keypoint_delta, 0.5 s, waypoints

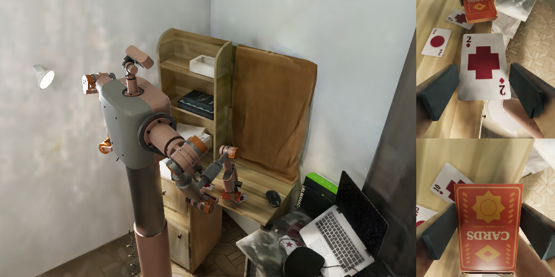R 143 1372 1466, 23 97 -6, -28 0 -96, 62. L -32 1340 1536, 60 75 -29, -44 0 -90, 54. Camera 1438, 0 56 83, 100 0 0

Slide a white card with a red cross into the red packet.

R488500505500499490497499504 L515506491498500500497500491
